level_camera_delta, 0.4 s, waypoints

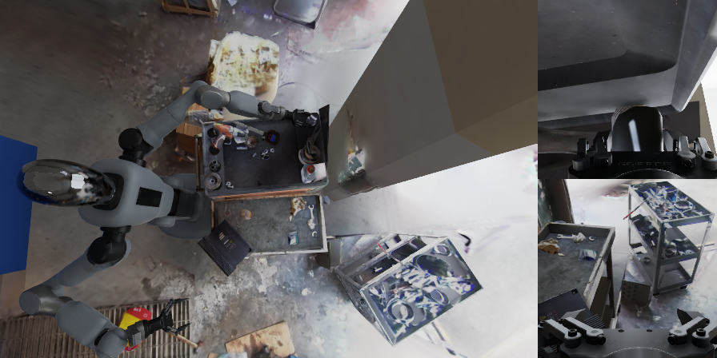R -364 1132 -405, 79 58 17, 21 0 -98, 102. L 242 1262 573, 93 35 -4, 8 -9 99, 59. Camera 1305, 0 98 18, 100 0 0

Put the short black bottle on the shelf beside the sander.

L501506501500500500466
